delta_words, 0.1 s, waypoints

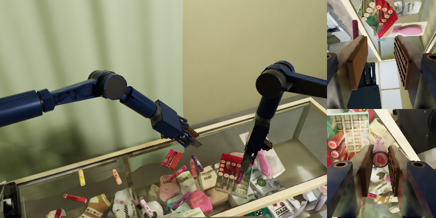R 244 752 605, -15 98 -10, -32 -14 -94, 16. L 86 668 638, 65 74 17, -17 -7 98, 27. Camera 936, -1 65 76, 100 2 0

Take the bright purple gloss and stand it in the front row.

R right 16 down 6 away 7 tipaway 4 tipright 8 close 6 L right 1 down 2 near 2 tipaway 0 open 1
